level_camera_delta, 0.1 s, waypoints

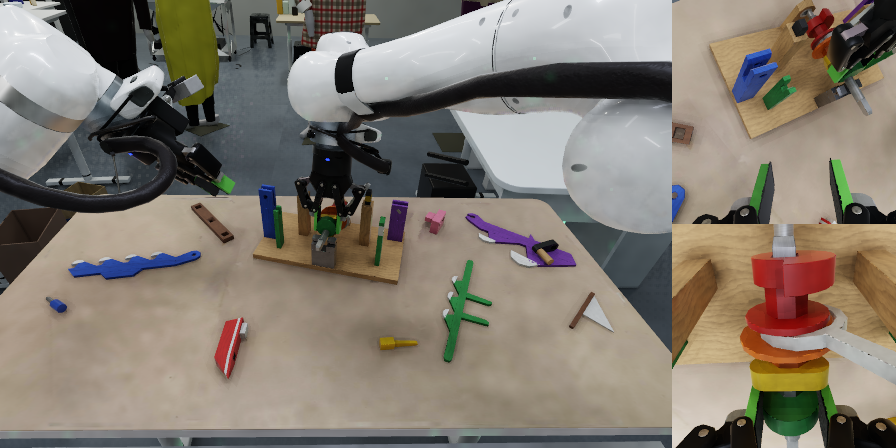R -6 461 600, -5 98 -21, 97 0 -24, 40. L -198 354 567, 62 75 21, 72 -45 -53, 44. Camera 557, 1 61 80, 100 -2 0

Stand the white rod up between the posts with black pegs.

R500506503500500500460 L501500499500501500499
